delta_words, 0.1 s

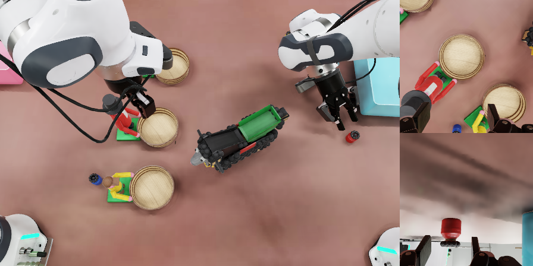R 433 854 363, 47 48 -74, 84 0 54, 49. L -168 644 325, -2 100 -1, 71 1 -70, 68. Camera 896, -2 93 36, 100 2 0

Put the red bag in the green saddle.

R right 11 down 15 near 24 tipaway 1 cw 1 tipleft 1 close 1 L right 0 tipaway 0 close 1
